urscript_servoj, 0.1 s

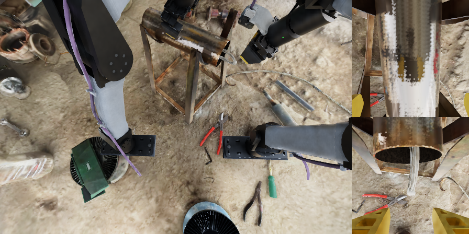R joints -5 79 63 -59 -26 -58, 283 -184 472, 27 41 -87, 83 -55 0, 37. L joints -34 120 122 -81 -15 -91, 389 17 507, 30 10 -95, 82 -53 21, 93. Camera -44 -6 851, 28 10 -95, 3 -100 -9
servoj([-0.0919, 1.3783, 1.0972, -1.0318, -0.4506, -1.0168]) # right
rq_move(153) # right
servoj([-0.5897, 2.0950, 2.1307, -1.4056, -0.2535, -1.5865]) # left
rq_move(0) # left

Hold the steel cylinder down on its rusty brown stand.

servoj([-0.0911, 1.3798, 1.0944, -1.0333, -0.4550, -1.0178]) # right
rq_move(156) # right
servoj([-0.5909, 2.1021, 2.1339, -1.4171, -0.2617, -1.5906]) # left
